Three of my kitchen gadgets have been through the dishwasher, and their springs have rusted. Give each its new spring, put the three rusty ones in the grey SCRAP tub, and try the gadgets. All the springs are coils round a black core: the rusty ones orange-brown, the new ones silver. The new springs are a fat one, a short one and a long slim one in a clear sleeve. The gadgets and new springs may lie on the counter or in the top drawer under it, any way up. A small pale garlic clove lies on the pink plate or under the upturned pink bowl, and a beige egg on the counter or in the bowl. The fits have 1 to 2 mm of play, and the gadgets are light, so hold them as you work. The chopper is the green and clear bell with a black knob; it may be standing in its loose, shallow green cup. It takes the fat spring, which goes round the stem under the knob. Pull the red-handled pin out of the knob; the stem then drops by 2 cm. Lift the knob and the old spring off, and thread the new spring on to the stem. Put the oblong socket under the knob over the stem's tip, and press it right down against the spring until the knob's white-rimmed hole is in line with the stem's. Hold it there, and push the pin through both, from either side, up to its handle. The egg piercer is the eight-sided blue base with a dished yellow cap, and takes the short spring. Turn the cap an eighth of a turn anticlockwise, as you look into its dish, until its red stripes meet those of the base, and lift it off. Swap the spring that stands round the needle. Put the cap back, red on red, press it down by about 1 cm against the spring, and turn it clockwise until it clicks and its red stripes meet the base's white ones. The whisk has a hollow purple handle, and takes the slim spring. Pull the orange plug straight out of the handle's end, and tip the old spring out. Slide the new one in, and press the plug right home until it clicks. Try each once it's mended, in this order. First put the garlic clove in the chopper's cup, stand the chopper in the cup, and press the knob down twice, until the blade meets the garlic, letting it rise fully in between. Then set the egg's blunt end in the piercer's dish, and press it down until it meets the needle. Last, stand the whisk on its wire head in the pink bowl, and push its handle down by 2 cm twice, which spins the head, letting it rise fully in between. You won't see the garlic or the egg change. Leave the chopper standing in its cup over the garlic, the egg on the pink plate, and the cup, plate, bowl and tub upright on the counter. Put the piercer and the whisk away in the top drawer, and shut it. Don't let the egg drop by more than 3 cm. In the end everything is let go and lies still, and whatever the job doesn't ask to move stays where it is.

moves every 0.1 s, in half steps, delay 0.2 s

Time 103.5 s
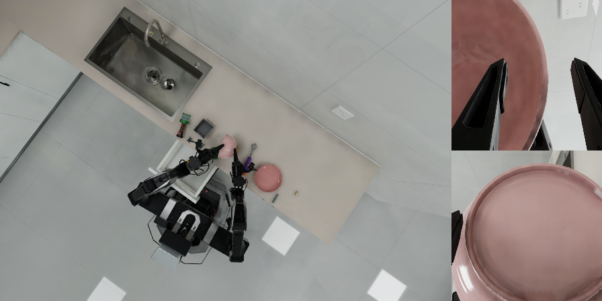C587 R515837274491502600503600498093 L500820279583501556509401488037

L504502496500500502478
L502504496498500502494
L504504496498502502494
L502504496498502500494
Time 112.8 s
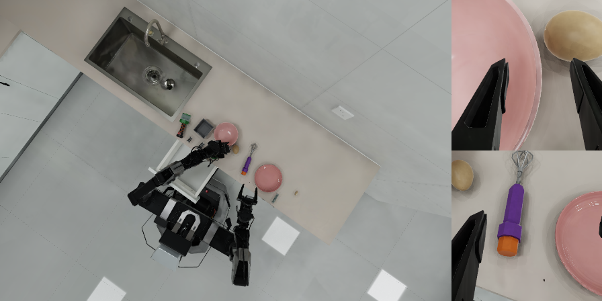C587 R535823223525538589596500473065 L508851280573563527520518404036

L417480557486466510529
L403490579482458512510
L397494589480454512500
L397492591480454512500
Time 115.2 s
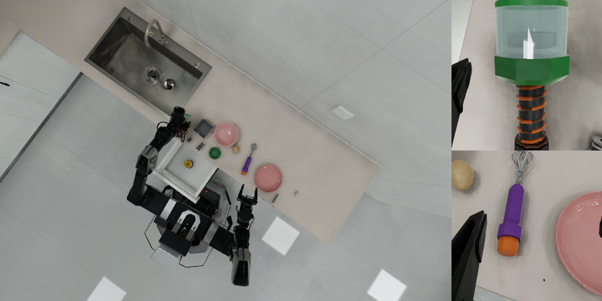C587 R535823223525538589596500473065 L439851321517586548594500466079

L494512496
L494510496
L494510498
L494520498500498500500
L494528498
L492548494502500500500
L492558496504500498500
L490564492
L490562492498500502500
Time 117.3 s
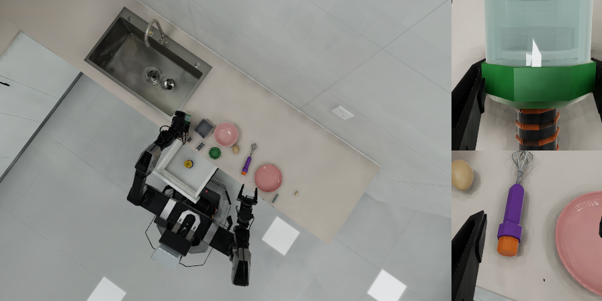C587 R535823223525538589596500473065 L439865321520583552594499466057

L496488498
L496464496
L498448498
L502432504
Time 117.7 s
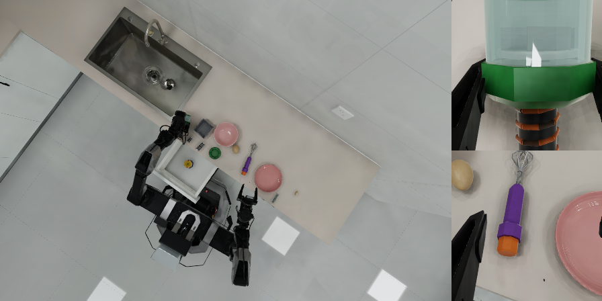C587 R535823223525538589596500473065 L439865320519585550594500466057

L500454504
L500482502
hold
L498504498
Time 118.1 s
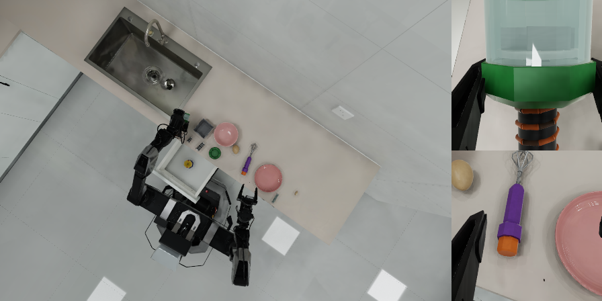C587 R535823223525538589596500473065 L439855320519584551594499466057

hold
hold
hold
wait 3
L510492496506508506490
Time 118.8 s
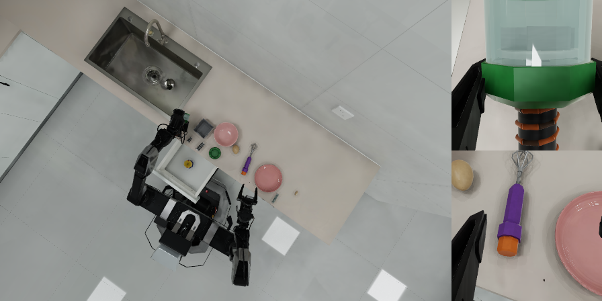C587 R535823223525538589596500473065 L439856320519584550594500466057

L522484492510518510490
L546466483518532518490
L562452477526542526490
L574444469528548528490
L574442465528548528490
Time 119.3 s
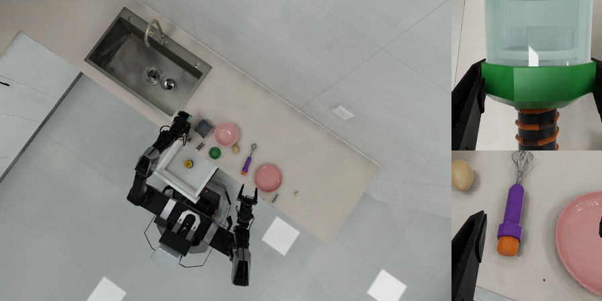C587 R535823223525538589596500473065 L443853318517582555587514452057

L570444463530546530490
L569442459530544530490
L571442451530544530490
L569440449530544530490
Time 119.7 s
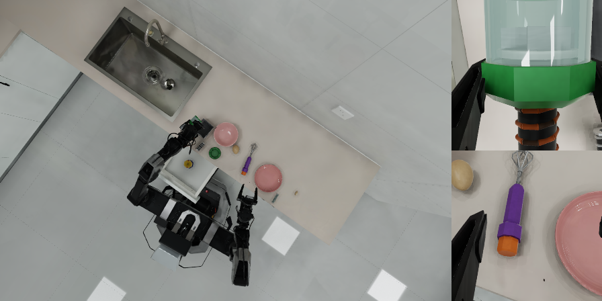C587 R535823223525538589596500473065 L457843312519575564559543432057

L569438443530542530490
L565436441532542530490
L563438435532542532490
L559436433534540532490
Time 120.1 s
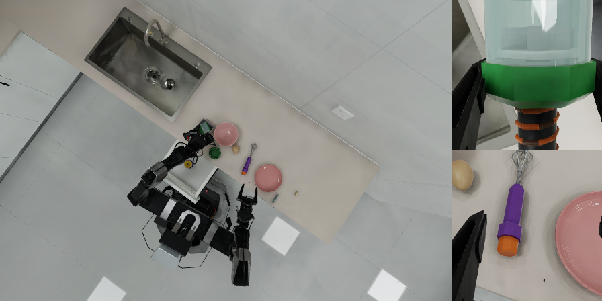C587 R535823223525538589596500473065 L469833302523566572523568431057

L557436429534540532490
L555436423534540532490
L549452427532536534490
L545470433530534536490
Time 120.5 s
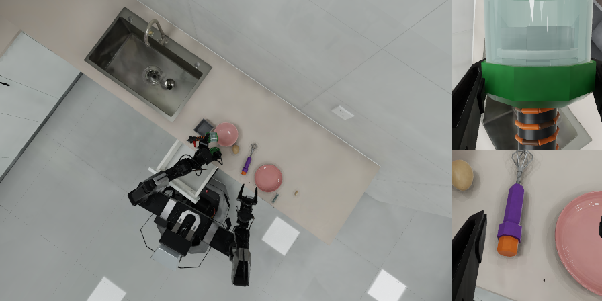C587 R535823223525538589596500473065 L480822289529555578483583448057

L541516446523530544490
L539550458519526548490
L534574464515524554490
L532582464515524556490
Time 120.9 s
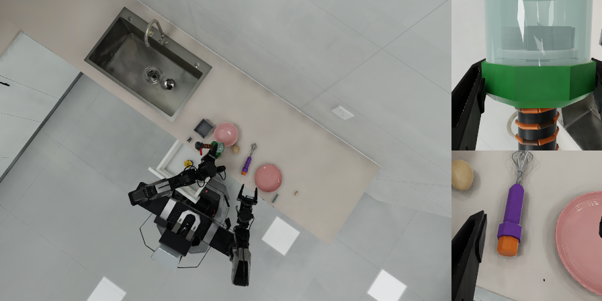C587 R535823223525538589596500473065 L488818277533548581449581473057

L530576462517526554490
L528568460517526552490
L525568458517526552490
L523572458517526554490
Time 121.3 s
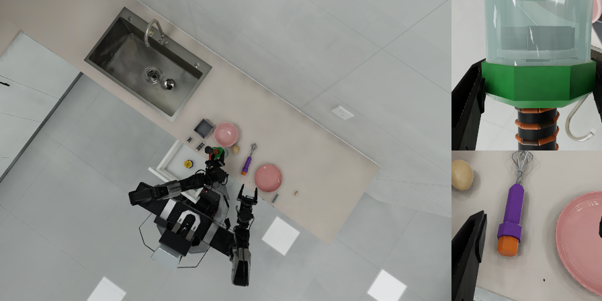C587 R535823223525538589596500473065 L494834270528551582417556494057

L519570458517526552490
L517570458517526552490
L512566466513520542490
L508566472510516532490
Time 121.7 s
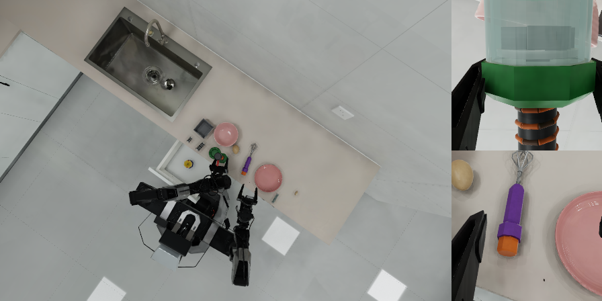C587 R535823223525538589596500473065 L498847262524550583403519516057

L502554486506508518490
L500544496502502506490
L500524500
L498512502
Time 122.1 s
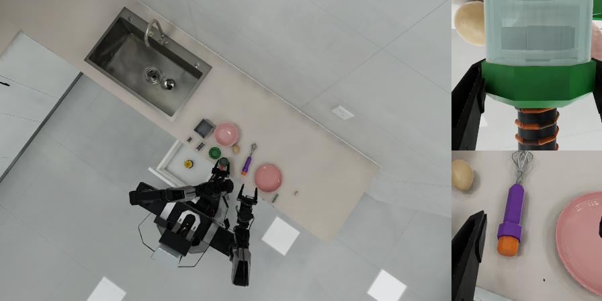C587 R535823223525538589596500473065 L499859257523550583404500526057

L496510502500500502522
L498508500500500502522
L498508500500500502518
L496510500
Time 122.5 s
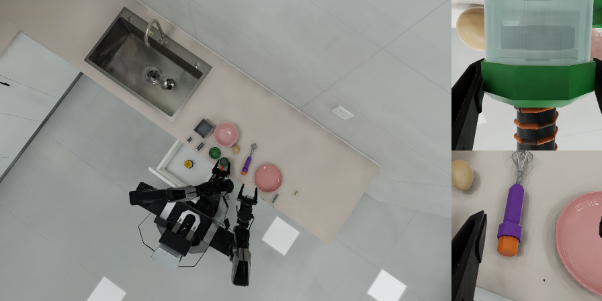C587 R535823223525538589596500473065 L500860258523549584403501526067

L496510500
L496510500
L496508500
L496508500
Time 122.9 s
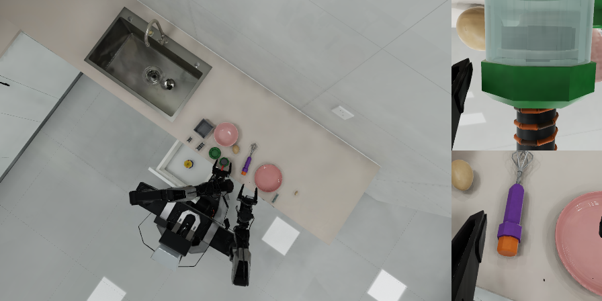C587 R535823223525538589596500473065 L500860258523549584403501526078

L498506500
L498506500
L498506500
L498506500
L498506500
L498504500
L498504500
hold
L498504500
L498504500
hold
L498504500
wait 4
L498500490
L494498478
L489496454
L487492438
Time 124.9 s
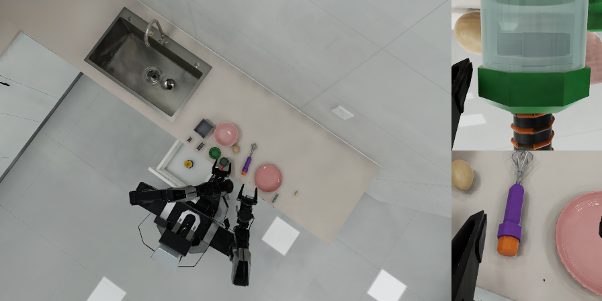C587 R535823223525538589596500473064 L499861257522549584403500526078

L491488438488502494487
L493488446478500486487
L496480464466498476492
L500476472456498469500
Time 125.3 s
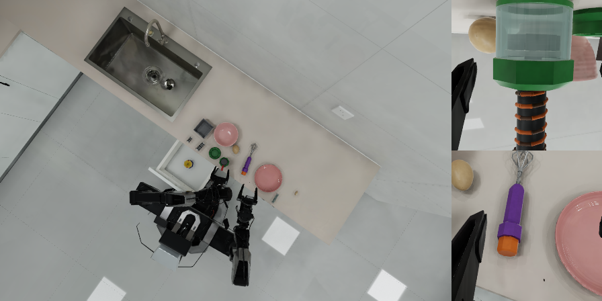C587 R535823223525538589596500473064 L497860246524553581403505525069

L498468474452496469500
L494466476450494469500
L494462472450492471500
L492460470450492473500
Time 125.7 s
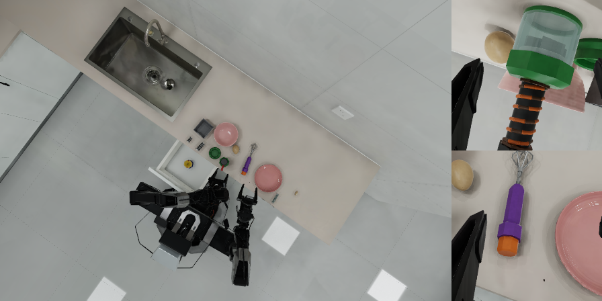C587 R535823223525538589596500473064 L497856238535570562407532517065

L488456464448492473500
L484452462448492475500
L483446458446494477500
L481442456446494479500
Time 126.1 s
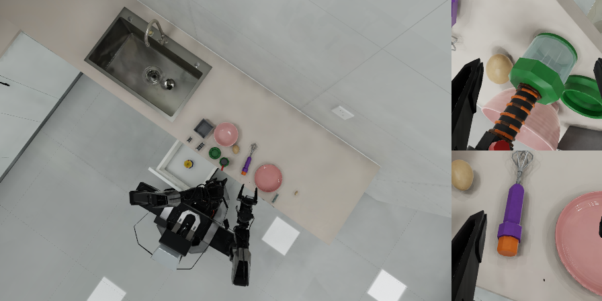C587 R535823223525538589596500473064 L496849230548581534415552496065

L476440462446492481500
L476440464446492483500
L492456500446484487500
L508470530448478489500
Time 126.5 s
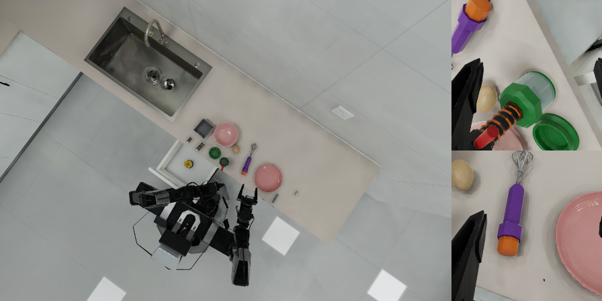C587 R535823223525538589596500473064 L492838220559581504423557470065

L519486566450474491500
L523490580450472491500
L519488594448470491500
L513486596448472489500
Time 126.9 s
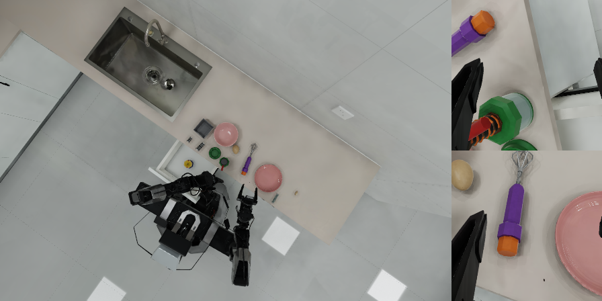C587 R535823223525538589596500473064 L495832227567572481436542435065

R488502510 L503482602450474489500
R474502520 L499480604450476489500
R443506541 L493482596456480489500
R421510555 L487486586462482492500
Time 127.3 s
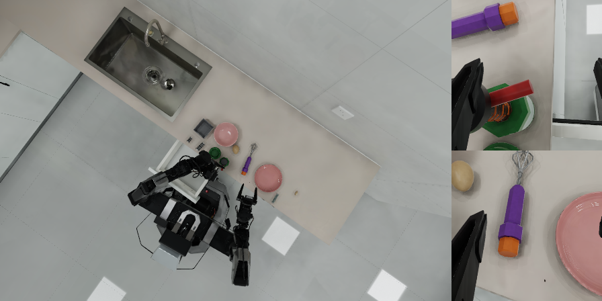C587 R534822224526537589596499472064 L496828242575559469449520416065

R403516565 L489490560476488494500
R399516569 L494492540488494494500
R401516569 L498494516494498498500
R405516565 L500496508
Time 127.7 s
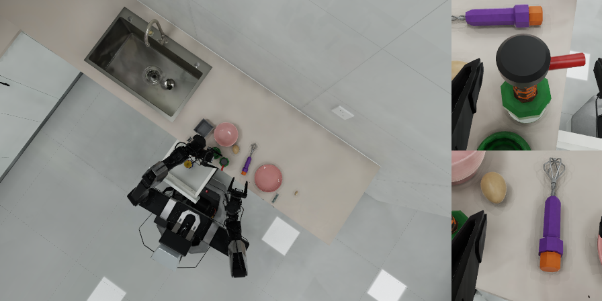C587 R519823234527537589596500471064 L494826256581547464459501409065

R421516555
R433514547
R458510531
R472508520
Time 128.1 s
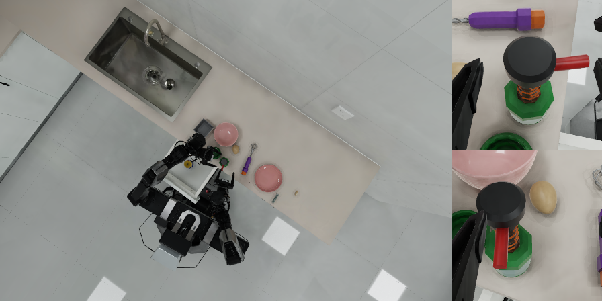C587 R503825245526537589596500473064 L494825257581546464459500409065

R484506510
R486504506 L502498496
R488504502 L502498494
R488504502 L502498494
